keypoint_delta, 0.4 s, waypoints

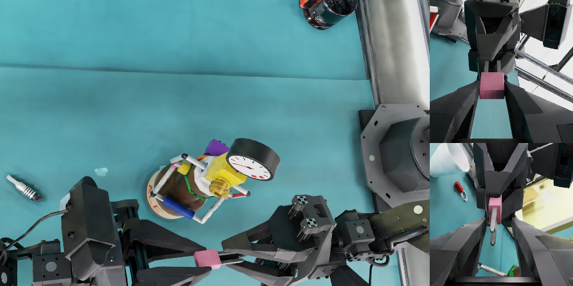R 230 525 7, -99 4 -11, -9 -87 49, 20. L 192 525 -2, 99 -2 10, 8 -50 -86, 19. Camera 696, 36 90 23, 93 -37 0

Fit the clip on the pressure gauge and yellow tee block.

R577498520501502495500494499 L441491524497498508502479476
